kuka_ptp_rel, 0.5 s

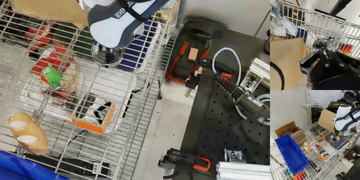R joints -7 41 -1 -108 1 150 -28, 619 -82 49, -1 0 -100, -34 94 0, 18. Camera 360 366 842, 16 -40 -90, -93 -37 0

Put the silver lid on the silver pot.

PTP_REL {A1 -0.23, A2 0.10, A3 0.25, A4 0.16, A5 -0.28, A6 -0.08, A7 0.19}
GRIP(0.4)
